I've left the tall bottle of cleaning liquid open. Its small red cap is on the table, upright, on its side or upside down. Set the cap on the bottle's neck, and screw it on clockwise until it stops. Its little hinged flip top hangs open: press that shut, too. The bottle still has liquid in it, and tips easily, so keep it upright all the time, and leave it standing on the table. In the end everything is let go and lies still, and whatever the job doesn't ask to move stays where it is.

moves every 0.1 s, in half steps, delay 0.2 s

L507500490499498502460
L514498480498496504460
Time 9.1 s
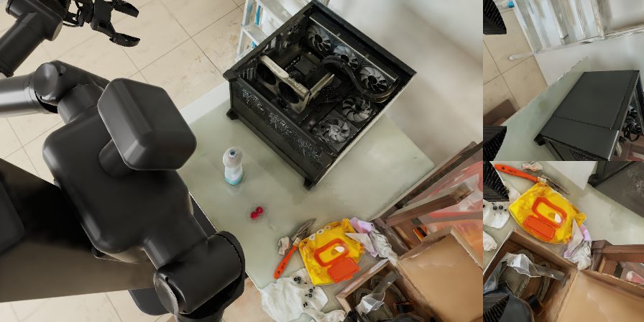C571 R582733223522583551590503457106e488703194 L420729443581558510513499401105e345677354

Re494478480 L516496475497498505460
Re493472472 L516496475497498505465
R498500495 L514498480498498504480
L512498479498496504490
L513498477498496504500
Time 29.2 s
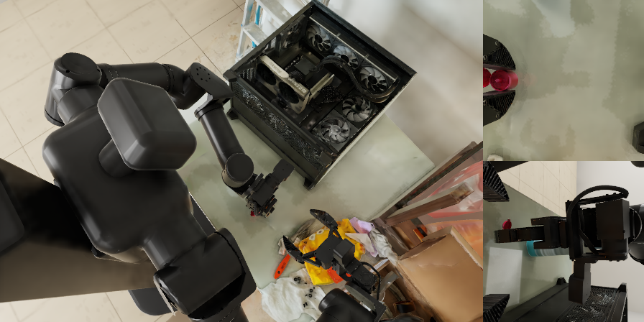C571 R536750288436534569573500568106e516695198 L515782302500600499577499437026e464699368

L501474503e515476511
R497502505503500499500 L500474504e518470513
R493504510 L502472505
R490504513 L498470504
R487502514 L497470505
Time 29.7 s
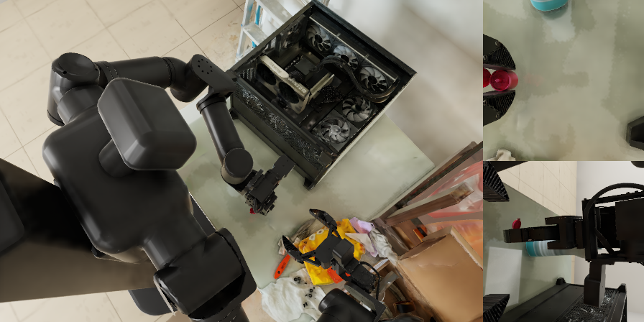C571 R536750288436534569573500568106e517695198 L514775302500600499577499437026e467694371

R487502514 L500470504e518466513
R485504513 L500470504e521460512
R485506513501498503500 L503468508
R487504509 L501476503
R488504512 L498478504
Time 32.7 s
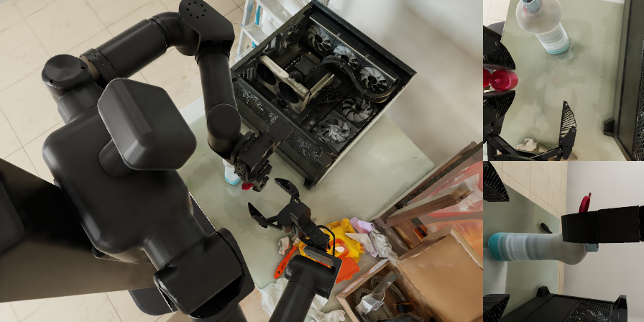C571 R510757315434528570572499569106e509707206 L507736313500600499577499437026e470665387

R480504519 L491484515e491480514
R476506522502500501500 L490484517e491478514
R476506522 L491484518
R476506522503500504500 L490486517
R477504520 L491484515
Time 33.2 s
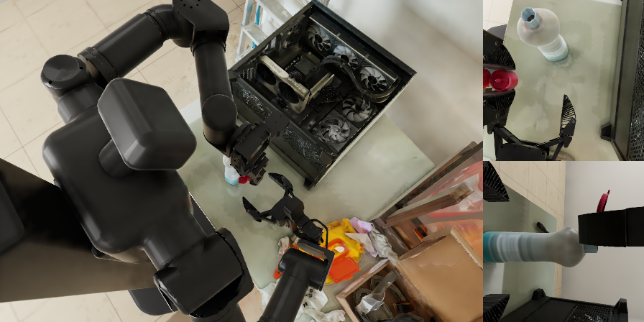C571 R506759320434527570573499569106e506710209 L505732317500600499578499437026e467662391

R482506516 L492488512
R483504517 L491492514
R480504519 L487494518
R477504520502498501500 L485494522
R477506520 L485494522
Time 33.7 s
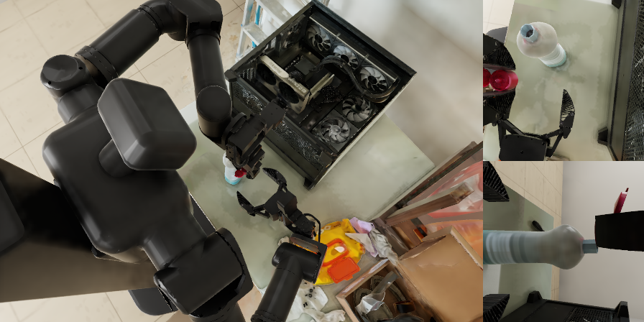C571 R502760325434525571573499569106e504713212 L502730321500600499578499437026e464660395

R477506520502500501500 L486494520
R477506520 L486494520
R477506520501500503500 L488494521
R482506516 L490496517
R484506515 L491498515
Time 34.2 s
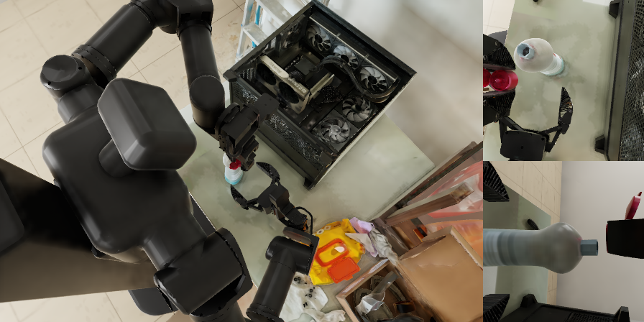C571 R497761330433524571573499569106e502715215 L498729326500600499578499437026e458659399

R485506513502500501500 L491500514e489488510
R485504513 L491502514e489488508
R486504511 L491502514
R486504511 L490502511
R487504509501498503500 L493502510
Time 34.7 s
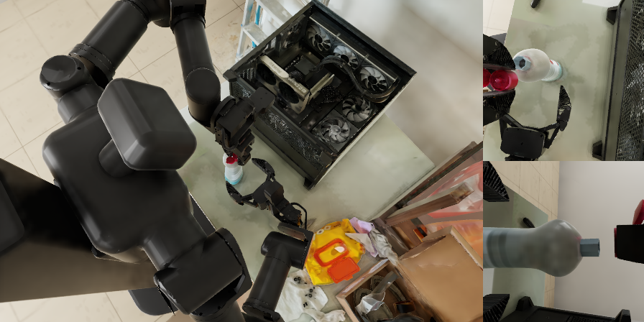C571 R494762333433523571573499569106e501717218 L496729330500600499578499437026e454657402

R488504507 L496502509
R489502508 L496502509
R490502506 L495502506
R490504506 L495500506
R491504505e491504505 L497500505
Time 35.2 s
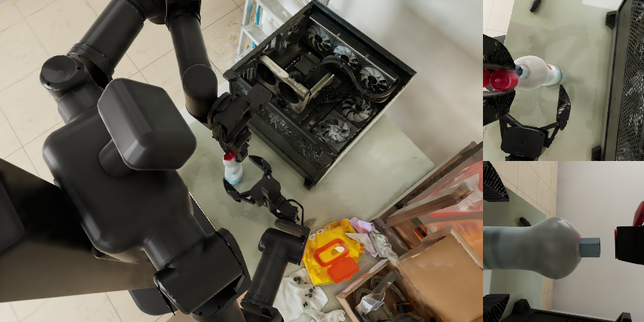C571 R491763336433522571572499569106e500718220 L494729332500600499578499437026e452657404

R491502505 L497502505
R494502504 L497502505
R494502504 L497500505
R492502503 L497500505
R491504505 L496502505
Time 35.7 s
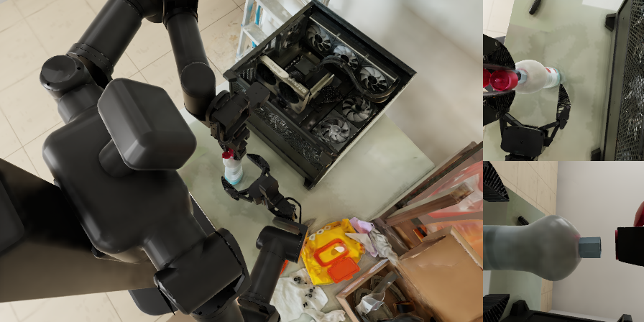C571 R490763337433522571572499569106e498719221 L494729333500600499578499437026e450657405

R491504505 L496502505
R491504505 L497500505
R494504504 L497500505
R493502506 L497502505
R494502504 L498502504
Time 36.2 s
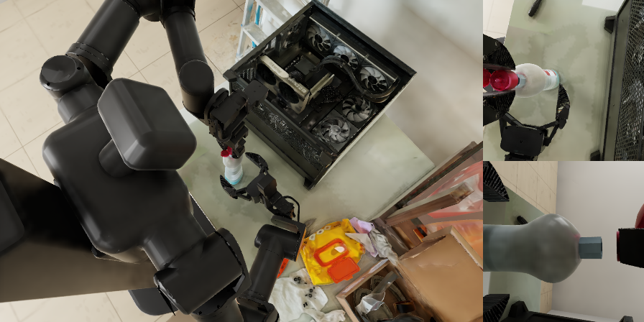C571 R489764338433521571572499569106e498719222 L493730335500600499578499437026e448657406

R496502500
R496502498
hold
hold
hold
hold
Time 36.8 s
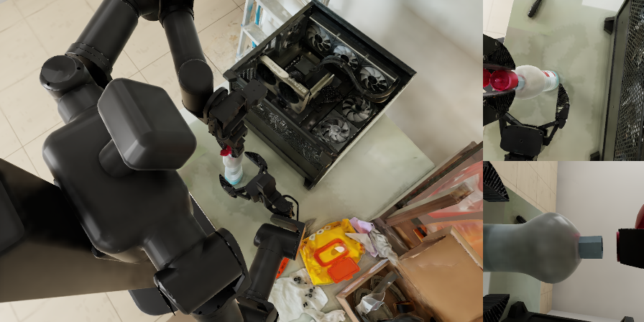C571 R488764339433521571572499569106e498719222 L492730335500600499578499437026e447657406

hold
hold
hold
R501500503502500501460
R503500504502500501460
R501500503500500500460
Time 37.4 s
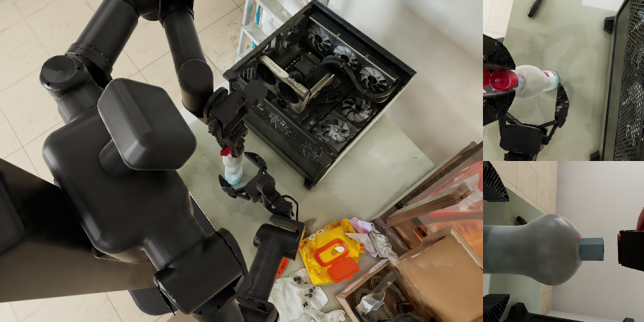C571 R488764339433521571572499569102e498719222 L492730335500600499578499437026e447657406

R499498502500500500460
R499498502500500500460
R500498500502500501460
R500498500502500501460
R499500502500500500460
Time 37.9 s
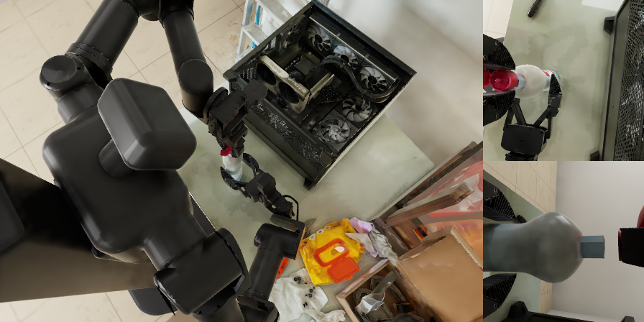C571 R489764339433521571572499569066e498719223 L492730335500600499578499437026e447657406

hold
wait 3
L503502499
L504506497
L504510497
L501514498
